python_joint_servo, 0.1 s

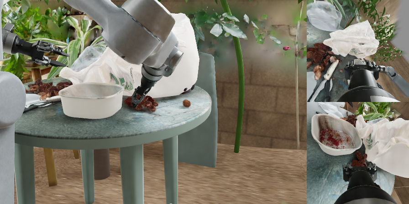R joints -86 35 31 102 -7 1 -41, 432 -323 37, 56 44 -70, 83 -29 49, 76. L joints 69 -48 -2 -117 -91 28 -9, 423 -27 171, 49 -80 -34, -33 -53 78, 53. Camera -605 -702 359, 91 29 -29, 30 -95 0
right.servo_j([-1.509, 0.616, 0.538, 1.779, -0.114, 0.009, -0.717])
right.gripper.move(0.076)
left.servo_j([1.196, -0.846, -0.035, -2.041, -1.583, 0.496, -0.150])
left.gripper.move(0.053)

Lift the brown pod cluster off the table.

right.servo_j([-1.486, 0.630, 0.515, 1.767, -0.124, 0.004, -0.712])
right.gripper.move(0.075)
left.gripper.move(0.052)
